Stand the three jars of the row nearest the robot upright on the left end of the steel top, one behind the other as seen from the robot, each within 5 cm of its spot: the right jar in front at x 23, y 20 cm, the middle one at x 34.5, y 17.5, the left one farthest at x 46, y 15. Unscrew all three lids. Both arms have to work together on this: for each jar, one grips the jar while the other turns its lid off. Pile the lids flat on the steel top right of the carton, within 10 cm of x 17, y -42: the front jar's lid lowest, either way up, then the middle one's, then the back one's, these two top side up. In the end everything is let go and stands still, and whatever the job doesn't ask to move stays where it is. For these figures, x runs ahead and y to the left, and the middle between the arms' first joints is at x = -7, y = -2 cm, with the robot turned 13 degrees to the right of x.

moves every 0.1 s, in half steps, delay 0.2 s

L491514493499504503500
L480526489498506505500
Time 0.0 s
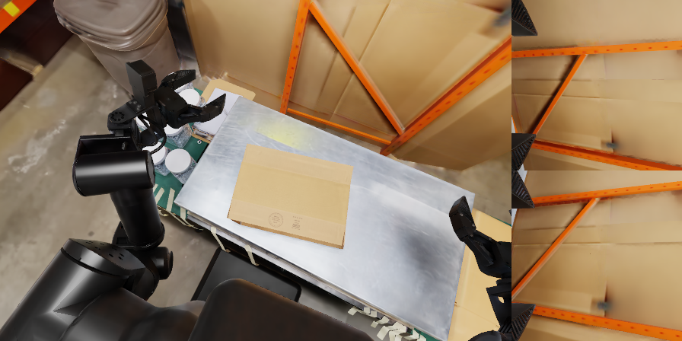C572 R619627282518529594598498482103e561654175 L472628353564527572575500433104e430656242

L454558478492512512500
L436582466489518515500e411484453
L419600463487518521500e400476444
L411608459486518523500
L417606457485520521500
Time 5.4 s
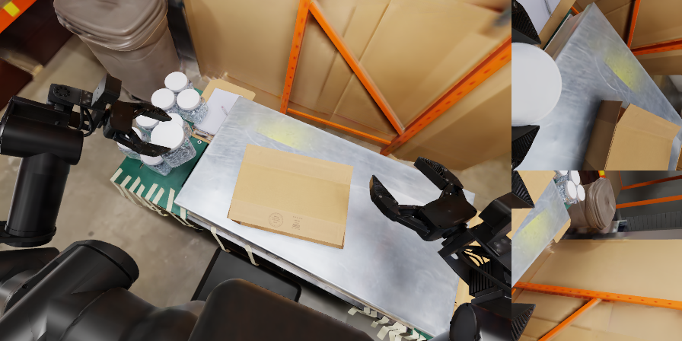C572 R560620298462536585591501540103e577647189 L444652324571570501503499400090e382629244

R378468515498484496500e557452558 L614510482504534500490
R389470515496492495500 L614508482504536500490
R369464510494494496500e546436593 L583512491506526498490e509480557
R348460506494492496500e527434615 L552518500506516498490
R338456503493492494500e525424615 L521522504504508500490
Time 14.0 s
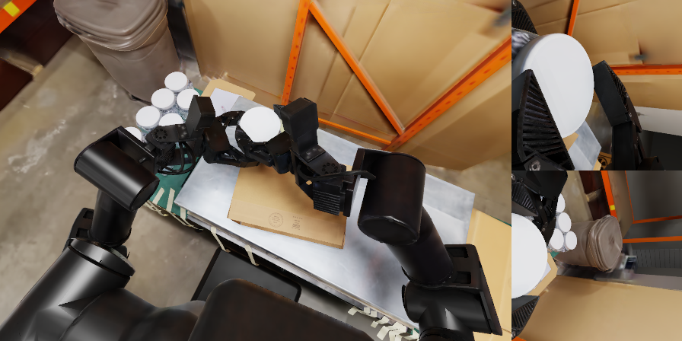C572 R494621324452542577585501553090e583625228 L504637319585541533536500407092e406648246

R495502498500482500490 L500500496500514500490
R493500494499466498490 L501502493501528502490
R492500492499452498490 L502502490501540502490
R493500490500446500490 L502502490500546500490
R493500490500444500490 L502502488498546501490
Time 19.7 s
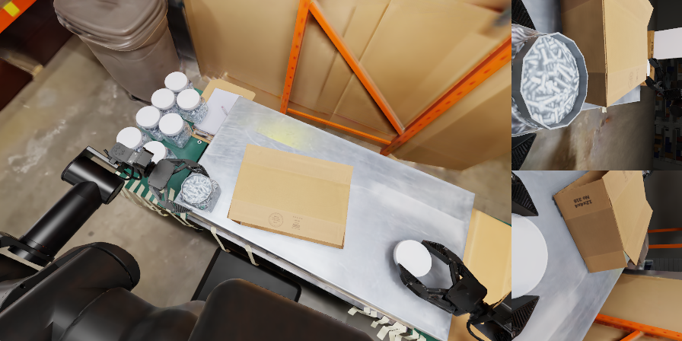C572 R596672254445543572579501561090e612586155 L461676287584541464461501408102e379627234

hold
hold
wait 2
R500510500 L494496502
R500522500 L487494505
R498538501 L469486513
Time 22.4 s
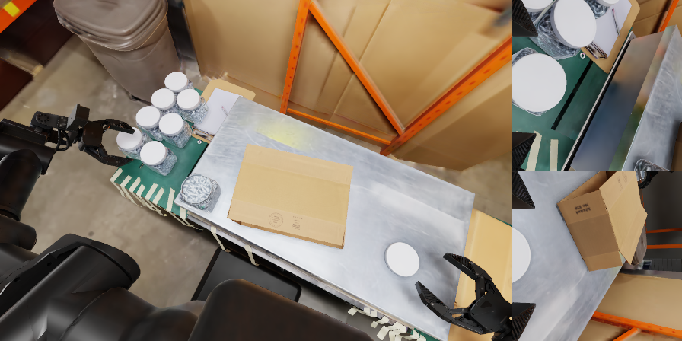C572 R603663245445542572579501561102e611578154 L397690334570571508512500401102e376615255

R518460475
R504480490
R501492497
hold
hold
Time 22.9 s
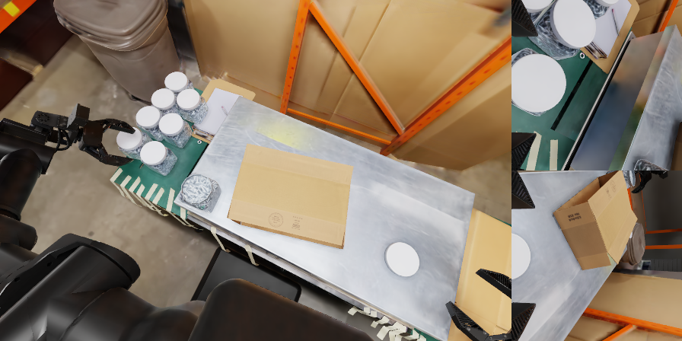C572 R608651238445543571579501561102e609565153 L397690334570571508512500401102e376616255

hold
L512518502
L523538503
L537554506
L545560509
L543546508
L536532509
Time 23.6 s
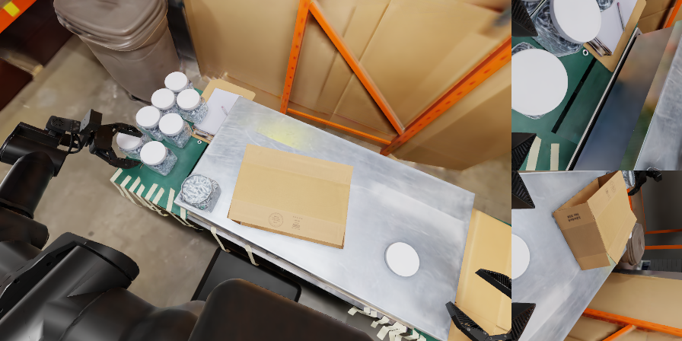C572 R608651238445543571579501561102e609565153 L401699334569572508511499401102e379619257

L522520506
L515512505
L508504503502500499460
L505502502502500499460
L503502501502500499460
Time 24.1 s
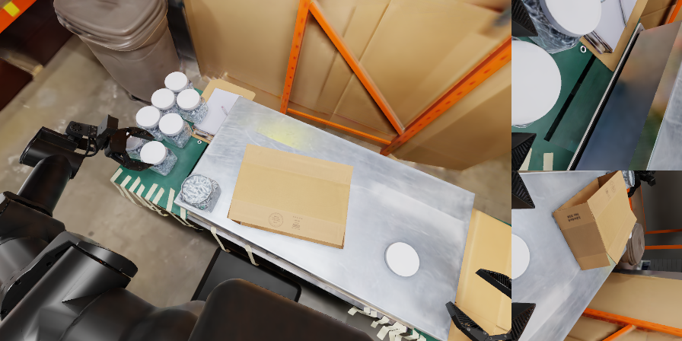C572 R608651238445543571579501561102e609565153 L407705335570571508512500401098e383624259

L504502498500500500460
L504502498500500500460
L502502499500500500460
hold
hold
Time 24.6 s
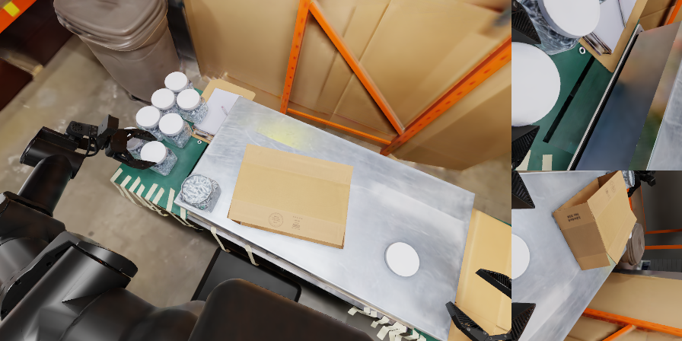C572 R608651238445543571579501561102e609565153 L408705335570571508512500401090e383624258

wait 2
L505490496
L508480492
L531472485502490499490
L552464489504476498490
L555470481502466499490
L542488476499454498490
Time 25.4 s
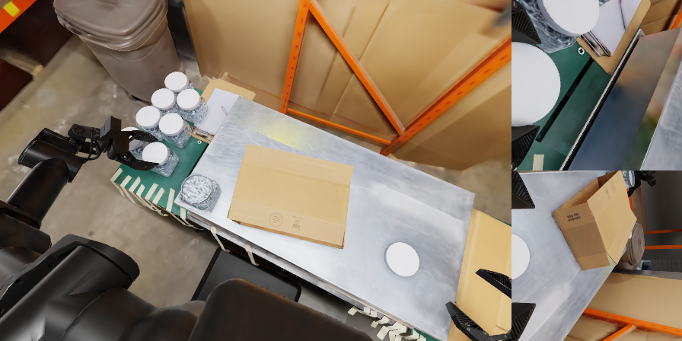C572 R608651238445543571579501561102e609565153 L411703334569571514520500402090e378621250

L536492478501448497490
L539486485503446497490
L543480493505446496490e526534408
L543478495505448496490e541548417
L544482501506450493490
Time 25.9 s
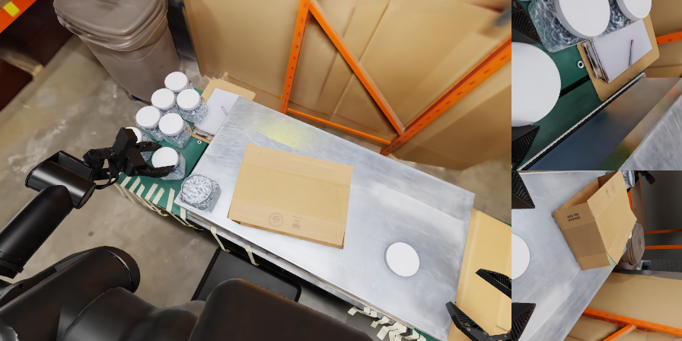C572 R608651238445543571579501561102e609565153 L421704330551573546567500425090e376621225

L545484509508454494490
L535492511507476495490
L526500511505496496490
L509500511
L503500507
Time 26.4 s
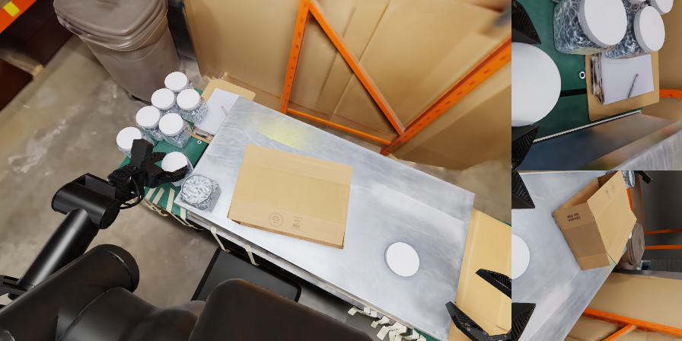C572 R608651238445543571579501561102e609565153 L427705329536572560586500449090e385630213

L500502504502500499514
L499502503502500499513
L498502501500500500511
L500500500500500500506
hold
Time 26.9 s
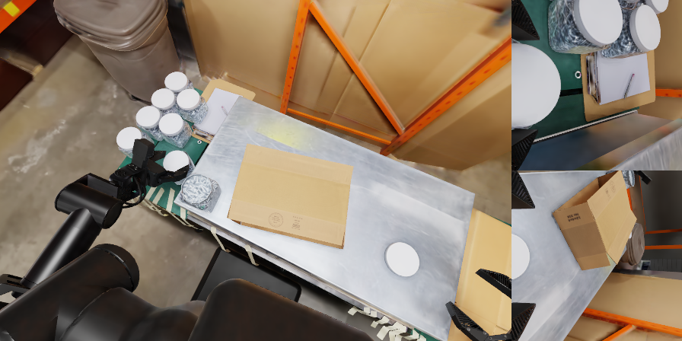C572 R608651238445543571579501561102e609565153 L427706331536571561586501449101e385631214

hold
hold
L501500497501510497500
L503502497504522494500
L499508492507536495500
L497510488508548492500
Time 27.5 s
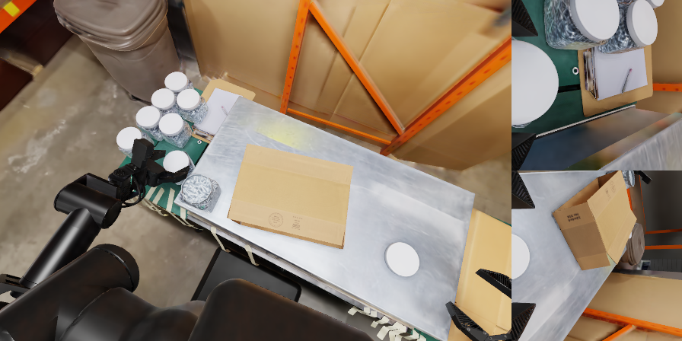C572 R608651238445543571579501561102e609565153 L429705331543568559581499442103e384630216

L495514489508550492500
L494518492509548492500
L502530499513542486500
L502542504516534480500
L506550508512516477500
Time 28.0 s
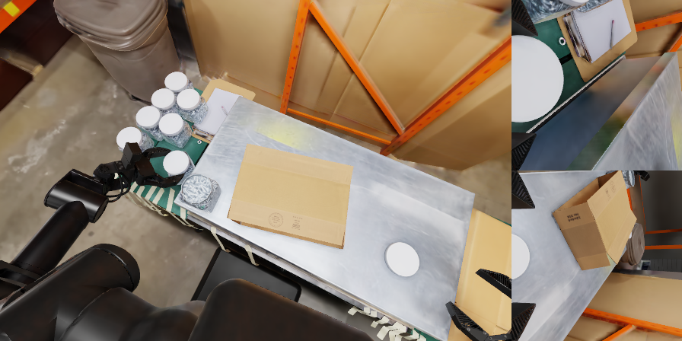C572 R608651238445543571579501561102e609565153 L430708327572557539548500412103e383630227

L510552513508500479500
L513536514508496483500
L510520513506498489500
L505508511502498495460
L504502509501498497460
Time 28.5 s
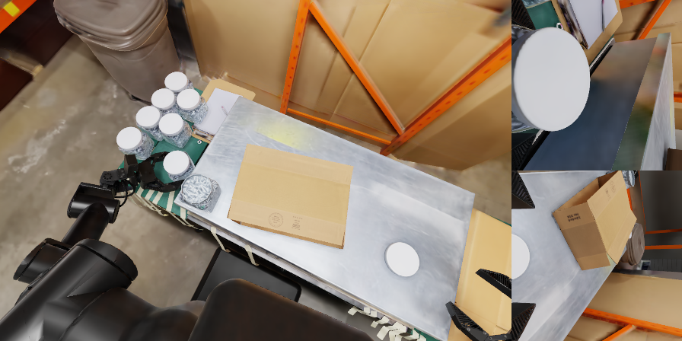C572 R608651238445543571579501561102e609565153 L431719327583542538541501409103e394642239

L502500504500500500460
L502502499500500500460
L502502499500500500460
L501502497500500500460
R489490509 L497482499
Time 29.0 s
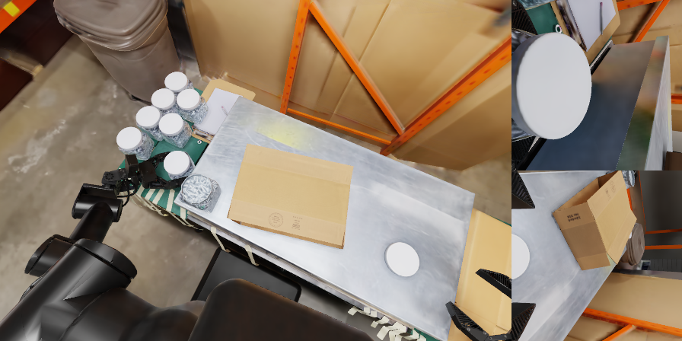C572 R608651238445543571579501561102e609564153 L431719328583541539542501409091e395642241

R478480520 L494462500
R452454540 L496416500
R431434557 L497372512506502498490
R413424567 L515346509508506499490
R407428568 L524348501506504500490
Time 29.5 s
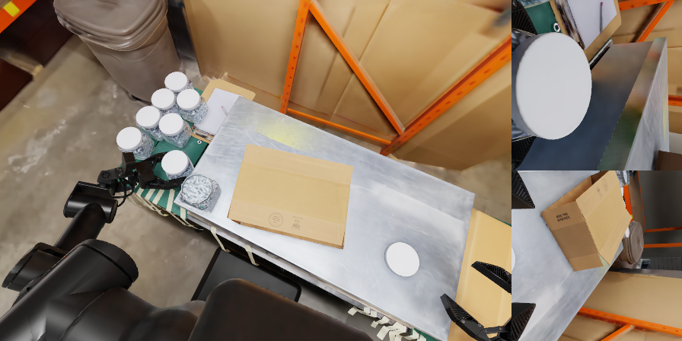C572 R601645244446544572580501560102e607559153 L431711327582542538543498410091e390638234

R401432568503498501500 L534344494506506500490
R399436569 L533346497506506500490e465444458
R392442568502500499500 L540346498506506500490e477456466
R389446567 L543342499507504497490
R384452564 L559346497507504497490
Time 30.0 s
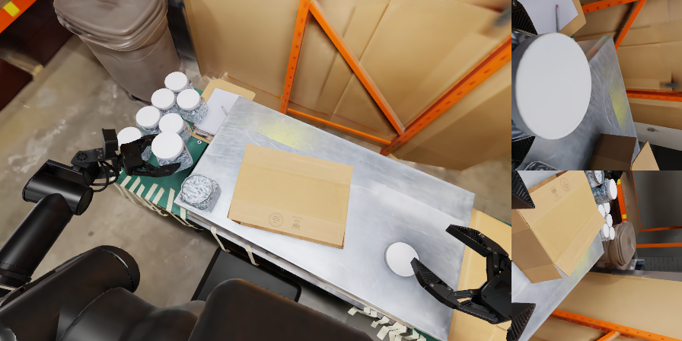C572 R576627264447543573581501558102e602546156 L438674327583543537541498409091e376621223

R384456564500498500500 L571356494506506500490
R379462562501500502500e527530523 L595372488506508500490
R375466559e542552537 L610384488508508499490e495502530
R373464560503498501500 L629414482507508497490e502516547
R373466560 L641428488509508496490
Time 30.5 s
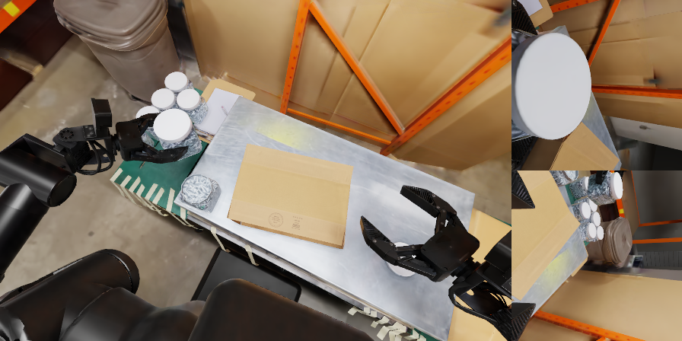C572 R548618281450544574583501556102e604544165 L455645324583544535540497409091e372614224

R370474557501498502500 L648452481507510497490
R369482555e476450658 L652466479507510497490
R372488552497496499500e459456650 L647472479506508498490e520514609
R382482554500498500500 L641472479507508497490e528510616
R412486537 L607462487508508494490
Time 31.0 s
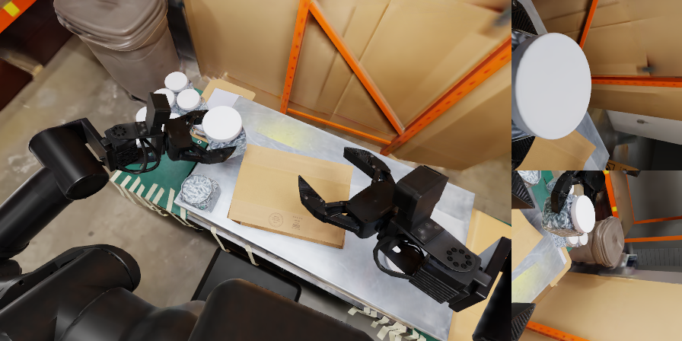C572 R519610297452543576585501553102e604541192 L489641321583544534539498408091e374616241

R443492524500498500500 L573462493508508494490
R476494515 L536466504508504494490
R489496505 L516470506507502495490
L509472505505500496490
L508474503505500496490
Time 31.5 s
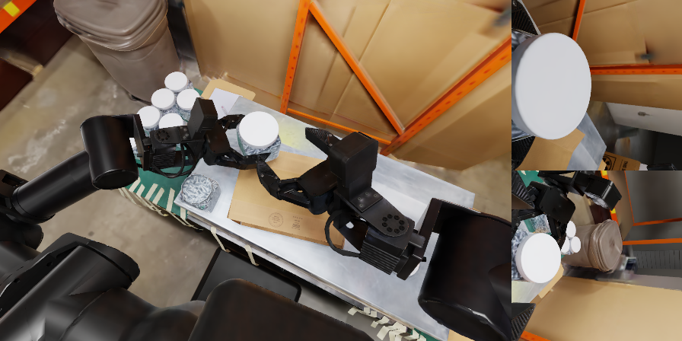C572 R506608303451543576584501554102e596536209 L504640318584543532536499407091e377617256

R501498502 L506476504505500496490
R501498502 L507476501505502496490
R501498502 L506478504505500496490
L503486503
L501494502
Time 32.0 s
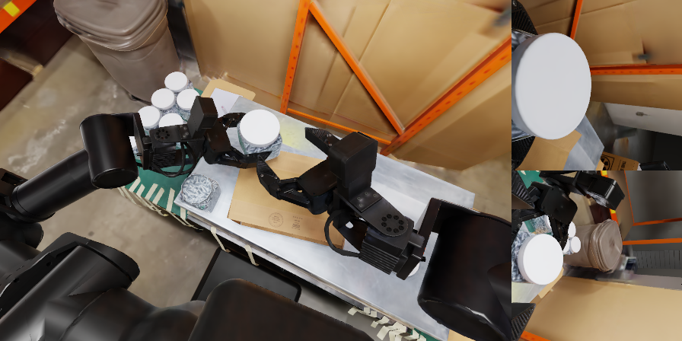C572 R506608303451543576584501554102e596536209 L505637319585542532536500407091e377617256

L501496502
hold
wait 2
R492510517
R485522530
R471542549
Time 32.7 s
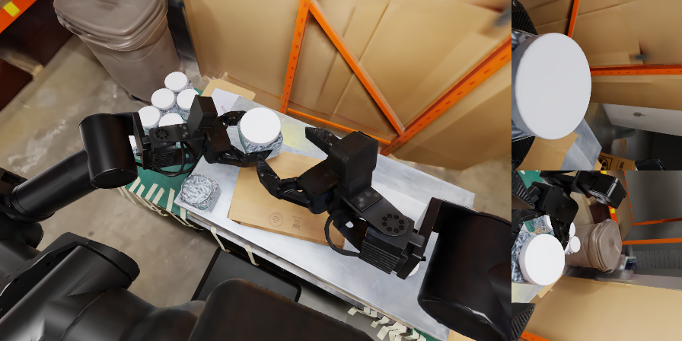C572 R506608304451543576584501554102e596537211 L505636319585541533536501407091e377617257

R462552564
R463552561
R466544553
R470532543
R475524532
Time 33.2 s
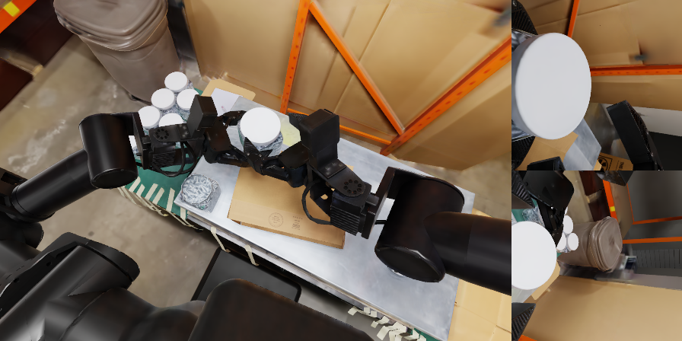C572 R498618319451542576584501554102e588542227 L505636319585541533536501407091e377617257

R483516520e497528523
R488510512e505526513
R494504507500500500460
R497502503500500500460
R498502501500500500460
